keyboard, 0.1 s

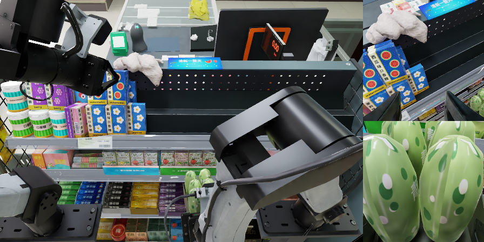R 64 631 281, -9 67 73, 99 -2 14, 84. L -154 311 429, 37 62 69, 88 0 -48, 41. Camera 566, 0 72 69, 100 -1 0

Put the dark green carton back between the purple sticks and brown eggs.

R> d3 f14 x5 L> x1
